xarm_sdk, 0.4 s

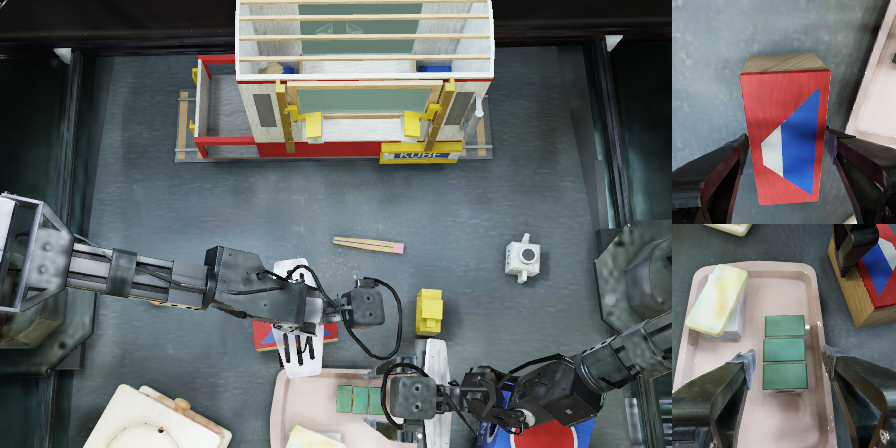R -145 -30 58, 4 81 -59, 100 -6 0, 48. L -42 76 38, -1 0 -100, -99 -12 1, 59. Camera -147 20 976, 26 -1 -96, -2 -100 0
right.set_servo_cartesian([-144.5, -30.2, 57.6, -179.9, -53.8, 86.7])
right.set_gripper_position(689)
left.set_servo_cartesian([-41.6, 75.8, 38.4, 179.6, 0.1, -83.2])
left.set_gripper_position(841)

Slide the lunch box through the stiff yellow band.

right.set_servo_cartesian([-144.5, -30.1, 57.8, -179.8, -53.9, 86.6])
right.set_gripper_position(691)
left.set_servo_cartesian([-40.8, 77.5, 34.8, 179.6, 0.2, -83.2])
left.set_gripper_position(850)
